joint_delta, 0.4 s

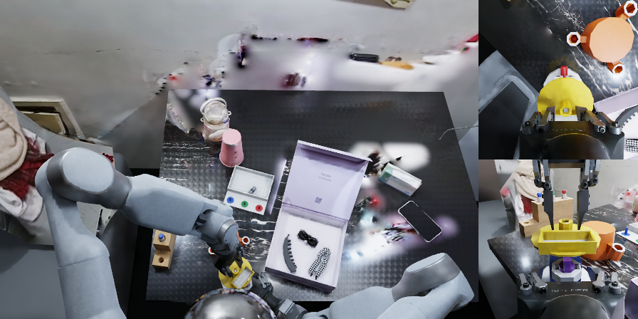R joints -10 44 -109 114 41 25 44, 278 -6 39, 58 72 -39, 78 -62 0, 74. L joints -45 -71 109 -115 127 -20 -30, 283 0 113, -14 -18 -97, 78 -62 0, 34. Camera -31 -5 1344, 49 0 -87, 3 -100 1

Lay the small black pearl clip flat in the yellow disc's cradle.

R506466482522473504500501 L458518492487491506466502
